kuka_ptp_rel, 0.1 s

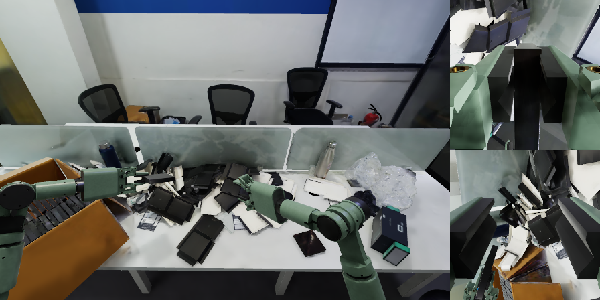R joints 114 -102 -96 -118 9 77 85, 572 -50 318, 73 49 -47, -39 -26 -88, 42. L joints 68 91 -106 -114 -45 80 -82, 636 305 309, 62 -66 -42, 54 -2 84, 14. Torso joints 666. Base. Camera 99 -1 821, 82 0 -58, 1 -100 0

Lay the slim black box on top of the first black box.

R: PTP_REL {A1 1.61, A2 0.45, A3 -1.86, A4 0.97, A5 -0.37, A6 0.16, A7 2.31}
R: GRIP(43.5)
L: PTP_REL {A1 1.06, A2 4.24, A3 1.00, A4 1.16, A5 1.38, A6 -4.25, A7 3.03}
L: GRIP(10.3)
